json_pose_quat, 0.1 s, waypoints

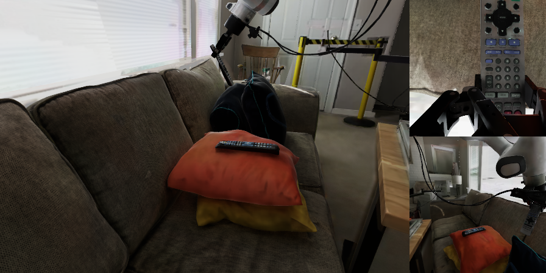R 782 -143 488, 52 22 -83, -37 93 1, 50. Camera 217 790 570, 51 -77 -40, -83 -55 1
{"arm": {"position": [0.782, -0.143, 0.488], "rotation": [0.286, -0.176, 0.940, 0.061], "gripper": 0.050}}

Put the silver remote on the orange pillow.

{"arm": {"position": [0.771, -0.109, 0.503], "rotation": [0.287, -0.158, 0.943, 0.054], "gripper": 0.010}}
